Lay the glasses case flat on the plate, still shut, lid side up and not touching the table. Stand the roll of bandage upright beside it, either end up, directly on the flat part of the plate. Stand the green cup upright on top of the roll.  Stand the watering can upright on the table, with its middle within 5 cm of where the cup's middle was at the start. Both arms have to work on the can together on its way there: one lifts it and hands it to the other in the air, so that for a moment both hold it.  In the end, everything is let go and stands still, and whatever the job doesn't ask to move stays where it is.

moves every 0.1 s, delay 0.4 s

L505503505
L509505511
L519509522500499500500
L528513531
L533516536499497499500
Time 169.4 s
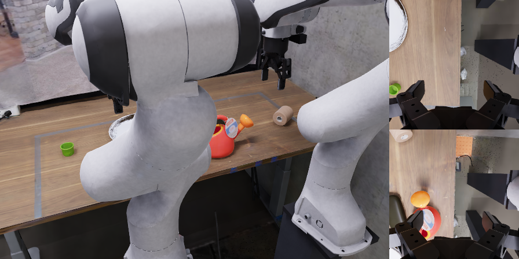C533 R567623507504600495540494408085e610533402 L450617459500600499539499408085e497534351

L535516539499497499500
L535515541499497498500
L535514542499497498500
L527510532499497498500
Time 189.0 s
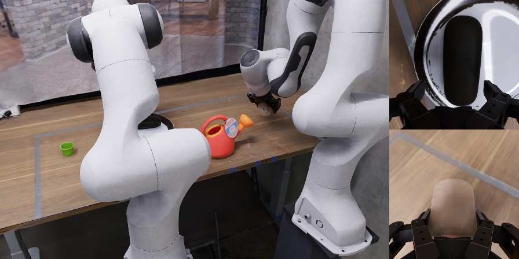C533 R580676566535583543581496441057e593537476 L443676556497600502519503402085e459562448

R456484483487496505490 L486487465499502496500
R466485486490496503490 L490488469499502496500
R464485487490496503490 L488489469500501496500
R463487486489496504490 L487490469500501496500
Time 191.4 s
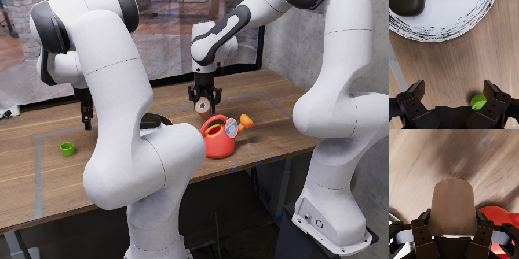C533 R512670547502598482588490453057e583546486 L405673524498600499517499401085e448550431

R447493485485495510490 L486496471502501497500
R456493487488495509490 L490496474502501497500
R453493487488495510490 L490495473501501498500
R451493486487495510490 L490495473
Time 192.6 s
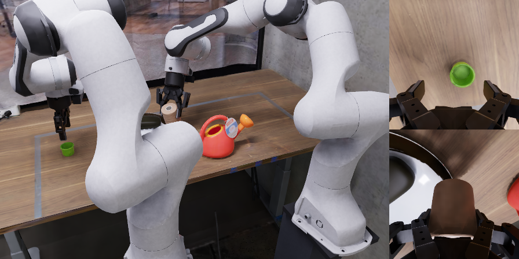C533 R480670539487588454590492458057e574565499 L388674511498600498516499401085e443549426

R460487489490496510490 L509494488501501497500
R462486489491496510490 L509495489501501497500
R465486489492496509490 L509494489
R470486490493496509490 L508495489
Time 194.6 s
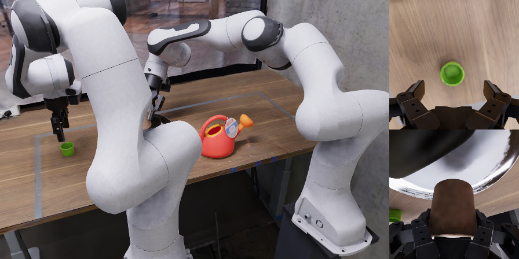C533 R453668532475571434593498463057e560587504 L389672506500600499515499401085e444546422

R503501501 L499500502
R503501501
R503501501
R502500501
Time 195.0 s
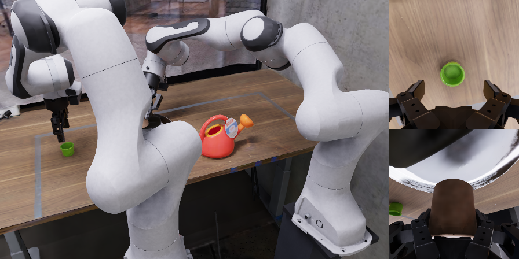C533 R452667531474570434593500464057e560587504 L389672506501600500515499401085e444546423

R502500500
hold
hold
hold
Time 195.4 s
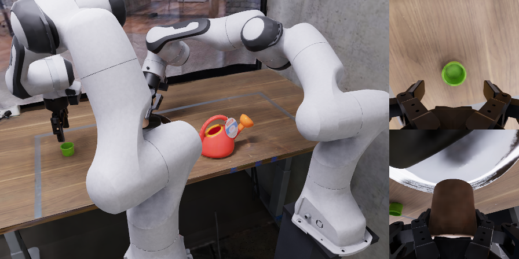C533 R452667532474570434593500463057e560587504 L389672507500600500515500401085e444547423

R501507500 L500508499
R500514501 L500515500
R500525503502500500490 L499530501500500501488
R499535503 L498541502501500502488
R496533503 L497538502501500502491
R494532503 L496536500
R493529503 L496530499
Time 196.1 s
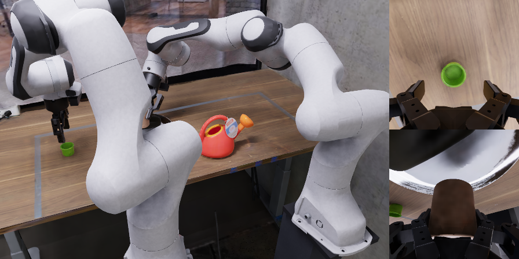C533 R453668532474570434593500463057e560587504 L389674507501600500515499401084e443548424

R492523504503501500490 L495521500499500503500
R492518505503501500490 L495514500499500503500
R492512506503501501490 L494507501499500503500
R492509507503501501490 L494503501499500503500
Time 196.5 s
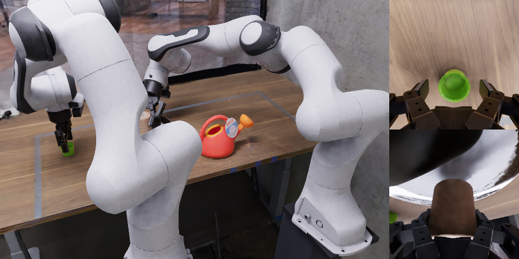C533 R455676531475570433593499464057e560590505 L390686507502600501515501401074e439553427

R492507507504501501490 L494500501499500503500
R492507507503501501490 L494500500499500503500
R492507507503501501490 L495500500499500503460
R493506506503500501490 L495501499499500503460
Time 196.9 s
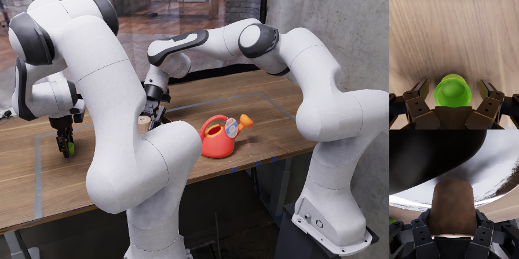C533 R455679531475570433593498464057e559592505 L390690507503600501515500401074e438555428

R494506505503500500528 L496501499499500503460
R495505504502500500528 L497500500499500502460
R497504503502500500528 L499500500500500501460
R499502502501500500521 L499500500500500501460
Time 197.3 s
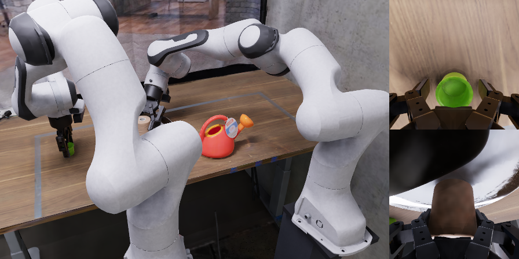C533 R454680532474570433593500463057e559592505 L390690507502600500515500401062e438555428

R503494505500500499513 L500494500500500500460
R505487508 L500488499500500500460
R510471514500501499500 L506474502500500500460
R516457518 L512461503
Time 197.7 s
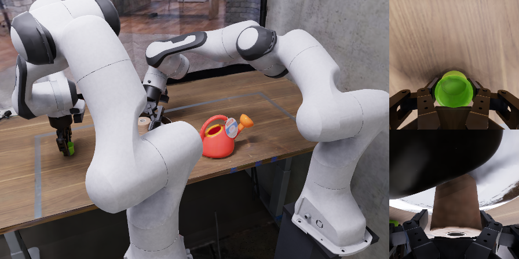C533 R452681532474571435593501464081e558594504 L389690507500600500515500401042e439555429

R528446511501505495500 L527452507
R539439503502509492500 L540448509
R547444489502512490492 L548455509
R553452476503514490492 L550464507
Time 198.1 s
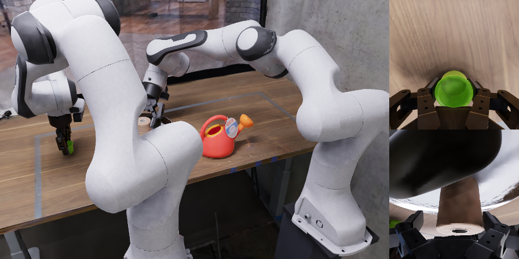C533 R452677537472572436593502463085e559591504 L388687509499600501515501401042e440554429

R555464467503515489495 L548473503498499497490
R560474461503516489500 L546479501498499497490
R563481459503517488500 L545481500499499497490
R564484459503517489500 L544482501499499497490
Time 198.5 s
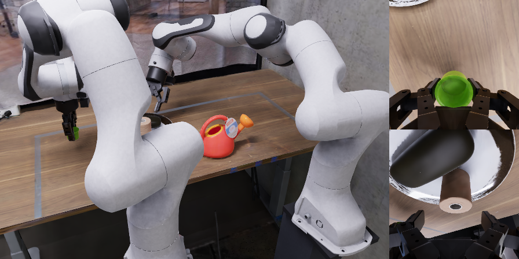C533 R459662543470576443589501455077e565579503 L397675515497600501514501401042e446549428

R565486460503518489492 L545482501499499497490
R566487461504519489492 L546482502498499497490
R566489462504519490494 L546483502498499497490
R566490462504520490500 L546483502498499497490
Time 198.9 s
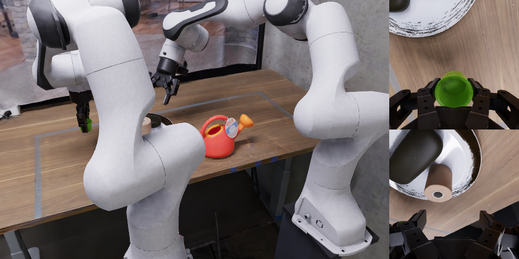C533 R470654538467580450582498443077e576560496 L408671520497600501514501401042e451546428

R567492462504520490500 L546484502499499497490
R567494463505520490500 L544485502499499497490
R568496463505520491492 L544485502499499497490
R568497464506520491492 L544486502498499497490
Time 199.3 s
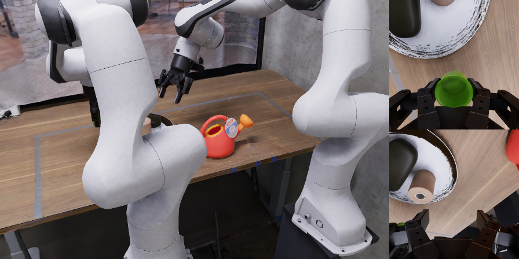C533 R483649532464583458573497432069e583545484 L419668525497600501515501401042e455545428

R569498466506520492495 L544486502498499497490
R556502472505515492500 L533488499498500497490
R553503475505514493500 L529487499498500497490
R549504477504513494500 L525487499498499497490
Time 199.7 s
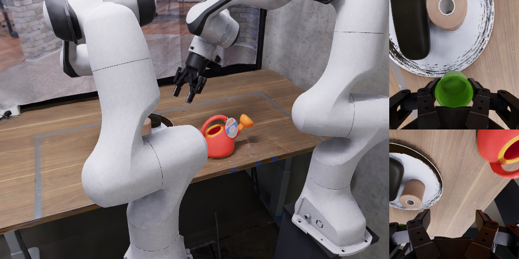C533 R495645526461586466561496420060e586534466 L430666529497600501515502401042e458544429

R547505479504513495500 L523487499498499497490
R545505481503512496500 L523488499498499497490
R542505483503511496500 L522488498498499497490
R538505485502510497500 L519489497498499497490
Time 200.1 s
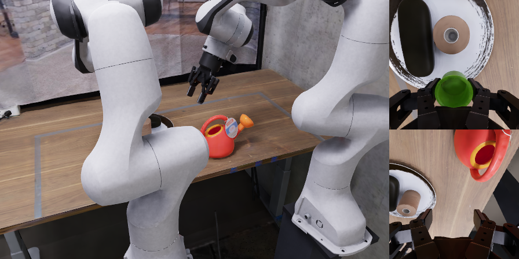C533 R505642521461588474551498414060e584528449 L438665532498600501514502401042e461543430

R534505485501508497495 L517490496498500498490
R530506485501508497495 L515490496498500498490
R528506485500507498500 L514490495498500498490
R527506484500507498500 L513490495498499498490
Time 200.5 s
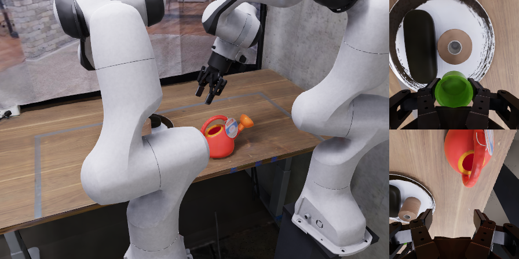C533 R512641519460590480544500410060e583527438 L443663534498600501515502401042e462543430

R527506484500507498500 L513490495498499498490
R524506485499506498500 L511490494498500498490
R521506486499505499500 L509491493498500498490
R518507486498504499500 L507492493498500498490
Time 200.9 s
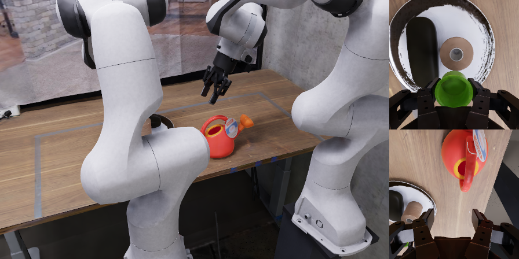C533 R516640518460590484540501408056e582527433 L446663535498600501515502401042e463543431

R517508486498504499500 L506492492498500498490
R516508487498503499500 L506492492498500498490
R516508487498503499500 L506492492498500498490
R515507488498503499500 L505492493498500498490
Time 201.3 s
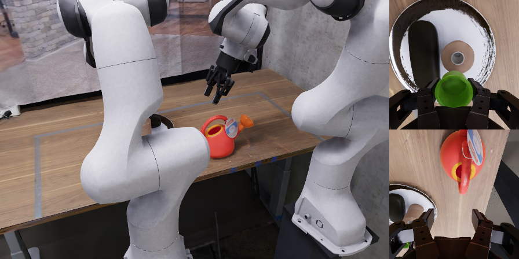C533 R518640518460591486538502408056e582527429 L447662536498600502515502401042e464543431

R511505491 L504494495
R506502495 L502496496
R502500499 L500500497
L499502498
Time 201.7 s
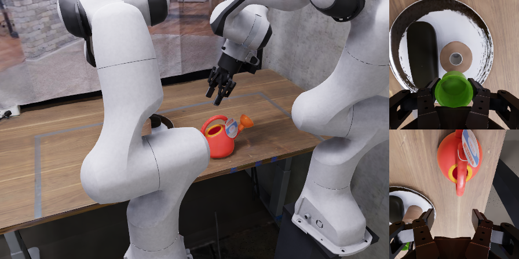C533 R520641516460591485536500407056e582527427 L448661535498600500515500401042e464543430

R498499502 L499503498
R498500502 L499503498
R498500501 L500502499
R498500501
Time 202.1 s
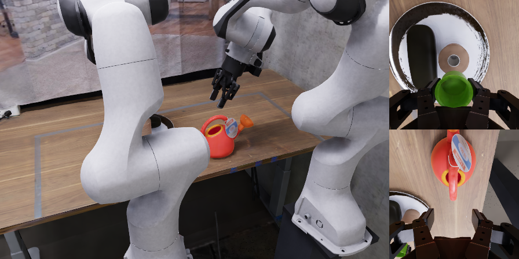C533 R523642514461591486535500406056e581528425 L448660534499600499516500401042e464542430

R498500501
R498500502
R498500502
R498500502
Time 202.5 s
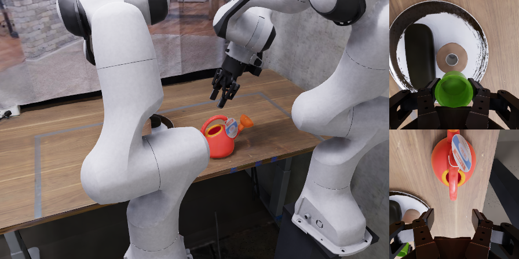C533 R522642514461591485535500406056e581528425 L448660533500600499515499401042e464542429

R498500502
R498500502
R498501501
hold
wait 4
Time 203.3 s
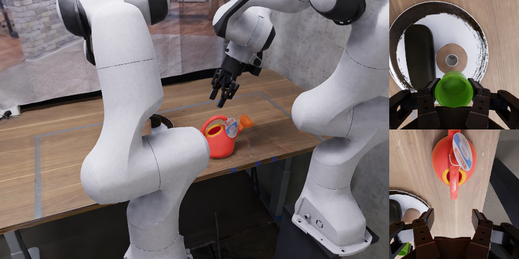C533 R522642515461591485535500406056e581528425 L448660533500600499515499401042e464542429

hold
R502507501 L505504502
R504514502 L510508505
R506529503 L518516508501500500490
R508542504 L524523511
R508540503 L522522510
R507538500 L516523508
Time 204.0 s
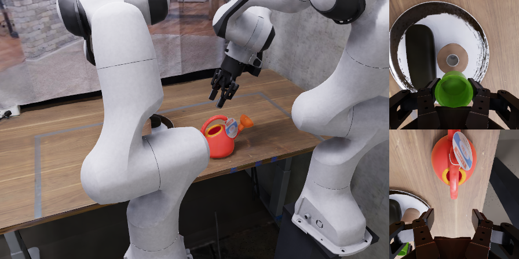C533 R522642514460590484535499406056e581527427 L448660534500600500515500401042e464542430

R506533500 L509523506
R504525500 L503519504
R504520499 L500516504
R503513499 L499512503500498503490
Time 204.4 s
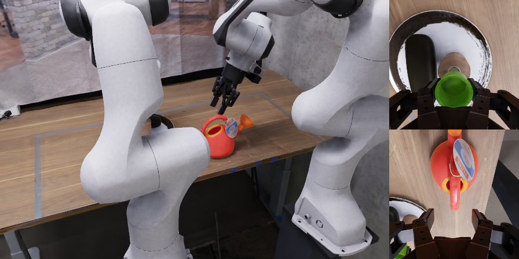C533 R523652515460590484535499406056e583527434 L455665535501600501513500401042e464544432

R503509499 L498508503500499503490
R503506499503500499500 L498505503500499503490
R503505499503500499500 L497504503499499503490
R503505499503500499460 L497504503499499503531
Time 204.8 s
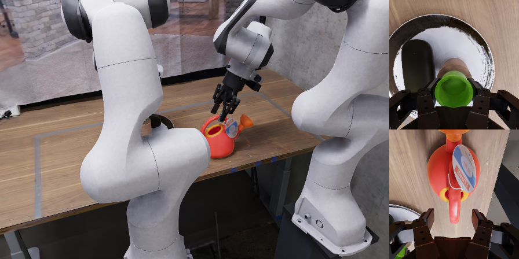C533 R524657516460590483535498406056e584527440 L456669536502600501514500401042e464545434

R503505499503500499460 L497504503499499503531
R503504498502500499460 L498503503499499503531
R502502498501500499460 L499503503500499502524
R502500499501500499465 L500494504500500501516
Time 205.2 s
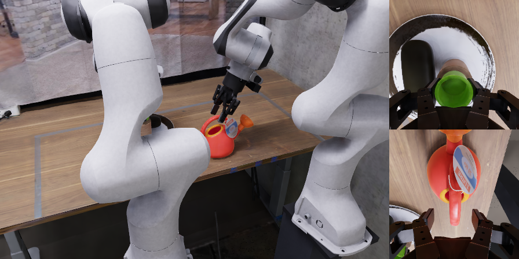C533 R524657516460590483535499407054e584527441 L456669536502600501514501401042e464546434

R501499500501500500474 L500486504500500500507
R500492500500500500483 L499472499500500498500
R500486499500500500484 L500459493500499496500
R500484499500500500484 L501457488500499495500
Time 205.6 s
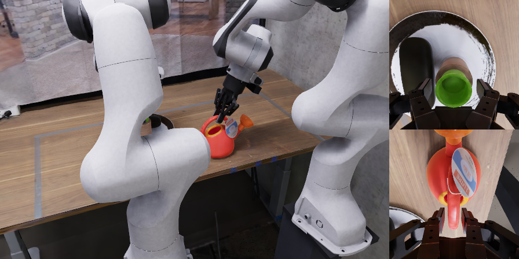C533 R524659515461591485536500407021e583527441 L455670536500600500515500401069e464546434

R490469493500501500484 L504450472501499488500
R480456488 L506448458502500482500
R469456481499503500490 L507455446502500480493
R460459477499504499490 L505462440503500481493
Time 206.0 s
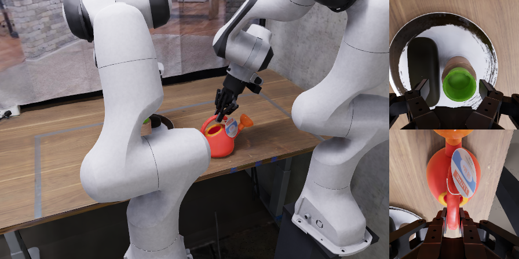C533 R524658516461591486536501407016e583527439 L455664538500600502517502401072e465544432

R456467474499505499490 L507469438503500483495
R467477479498504499490 L509479451502501488500
R467484479497504499490 L511483452502501488500
R465488480497504500490 L512484452502501486500
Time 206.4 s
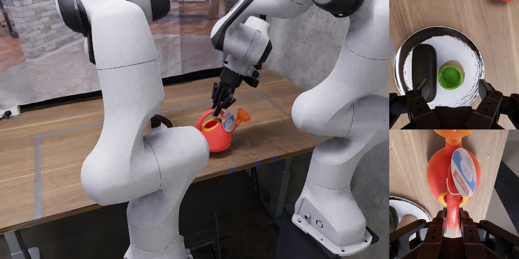C533 R518649513460591487535502406016e582527431 L456652530517598505519502402065e466537423

R459489478497505500490 L513483448503501484500
R465490483498504500490 L508486456503501488500
R462492483498505500490 L507485454503500488494
R460494483498505500490 L509485452503500487494
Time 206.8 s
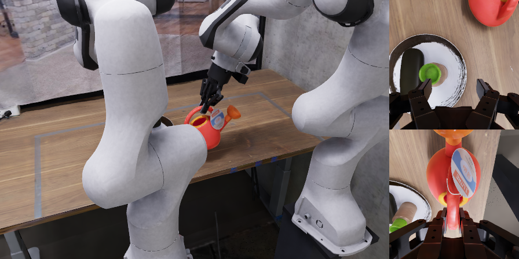C533 R509645506460591488533502406016e581528424 L457647519529595507521501402065e469532413

R454495481498506501490 L510484448504500484495
R461496484498505501490 L508486457504500488500
R461497485498504501490 L507487459504500489500
R464497487497504501490 L508487463504500489500
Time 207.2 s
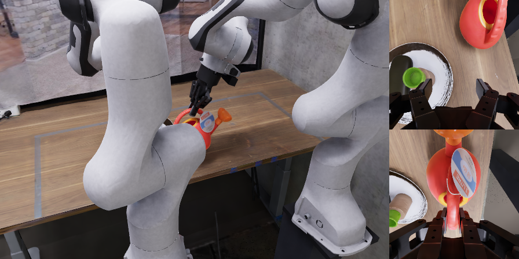C533 R501644501461591488531501405016e580528422 L458645510539592509522500402062e472530407

R466497488497504501490 L510487465504500489500
R468497489497504501490 L509488468504500490500
R472497491497503501490 L508489472504500491500
R475497493497502501490 L507489476504500493500
